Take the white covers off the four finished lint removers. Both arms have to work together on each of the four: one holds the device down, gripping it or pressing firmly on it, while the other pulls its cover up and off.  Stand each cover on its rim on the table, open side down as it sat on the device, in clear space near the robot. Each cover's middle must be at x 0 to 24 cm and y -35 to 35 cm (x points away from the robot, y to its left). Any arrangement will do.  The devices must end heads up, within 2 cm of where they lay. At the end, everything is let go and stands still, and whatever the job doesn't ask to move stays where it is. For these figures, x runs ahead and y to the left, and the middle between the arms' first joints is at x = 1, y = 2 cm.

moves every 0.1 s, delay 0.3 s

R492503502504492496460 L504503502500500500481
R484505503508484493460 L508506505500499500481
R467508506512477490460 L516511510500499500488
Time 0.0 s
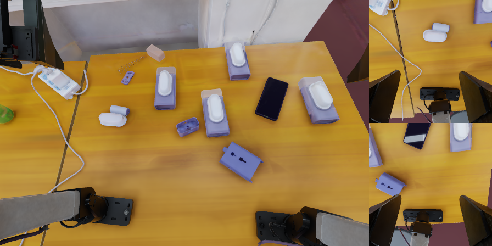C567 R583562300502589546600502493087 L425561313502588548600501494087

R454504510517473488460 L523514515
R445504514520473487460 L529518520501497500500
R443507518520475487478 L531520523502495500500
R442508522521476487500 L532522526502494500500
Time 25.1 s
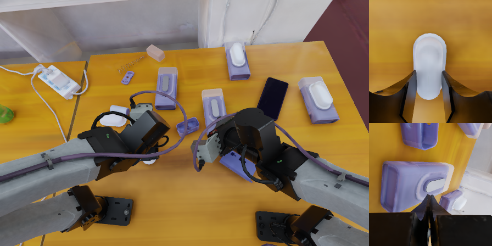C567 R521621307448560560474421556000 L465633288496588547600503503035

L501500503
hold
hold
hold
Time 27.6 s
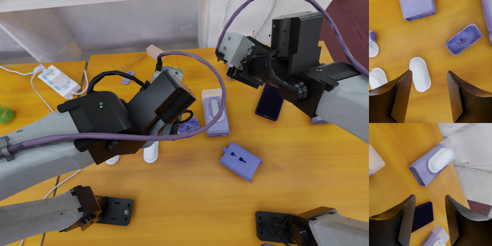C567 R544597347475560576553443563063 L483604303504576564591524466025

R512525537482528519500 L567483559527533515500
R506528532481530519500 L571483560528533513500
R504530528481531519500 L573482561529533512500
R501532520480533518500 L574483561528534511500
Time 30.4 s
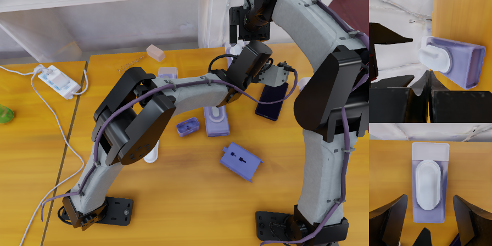C567 R546612378498580559600499505068 L547614361550541576507586450000

R500496501
R499501502 L500505500
R499505503 L500510500
R499509503 L499515501
R498513504 L499518501
R498520504 L500516501
R498522506 L500515501
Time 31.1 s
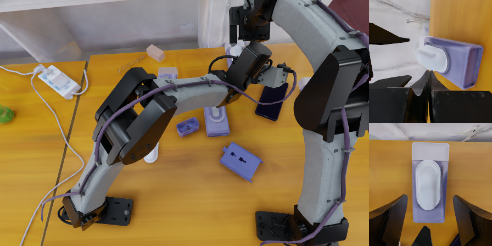C567 R546612378498580560600499505068 L547617361549542576505586449000

R498524505 L500514500
R498522506 L500515499
R498521505 L499516499
R498518506 L499517499
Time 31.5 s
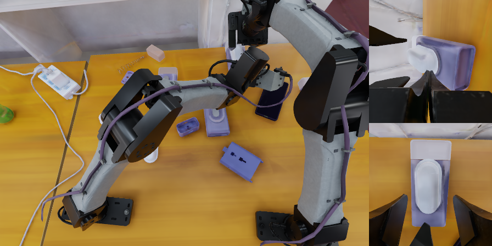C567 R546617378498581559600499505068 L547621361549543576505585448000

R498514506 L498517498
R498512505 L497516497
R499512503 L496515496
R499513502 L494518494
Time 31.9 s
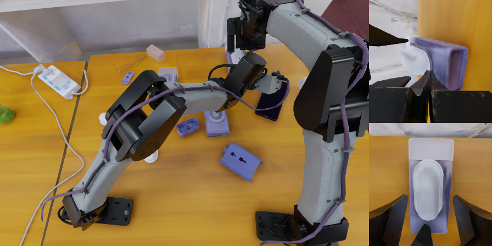C567 R546621378498580560600499505068 L547626361549543576505585448000

R499512502 L494518494
R499510502 L494518494
R499510502 L495518494
R499510502 L495518494497500501500
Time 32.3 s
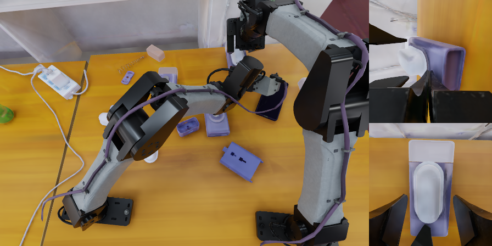C567 R546621378498580560600499505068 L547626361550539577507587451000

R499509501500500501460 L495518494497500502500
R499509501499500500460 L495518495496500503500
R499507500499500500466 L495518495496500504500
R500506500499500500485 L495517495495499504500
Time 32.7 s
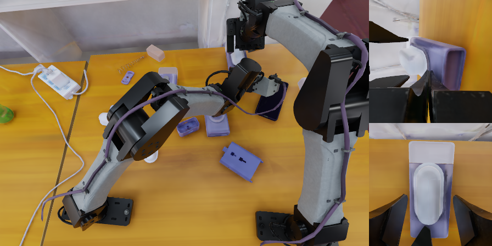C567 R546622379498579561600499505053 L546626361551536578509588453000

R500506500499500500485 L495517495495499504500
R500506500499500500485 L496516496496500504500
R500501500 L496515496496500503500
R500496500 L496515496496499503500
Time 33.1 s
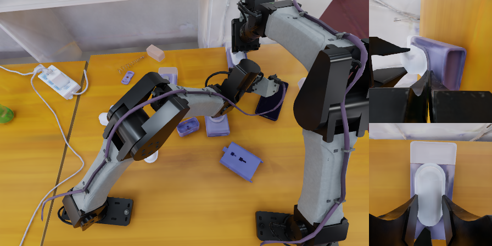C567 R546622379498579561600499505034 L546626361551536578510588453000

R500491500 L496515496496500503500
R500486500 L496515496496500503500
R500479498 L496514496496500503500
R501473496 L496514496496500503500
R501468495 L496514496496500503500
R501463493 L496515496496499503500
R501461492 L496515496496500503500
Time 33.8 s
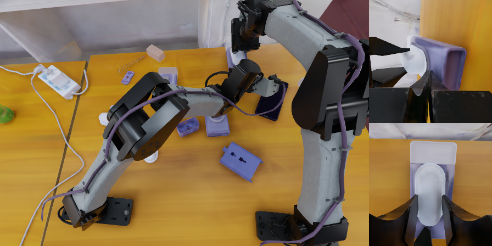C567 R546622379498580559600499505034 L546626361551536578510588453000

R502461491 L496514496496500503500
R501465491 L496514496496500503500
R501467492 L496515496496500503500
R501466493 L496514496496500503500
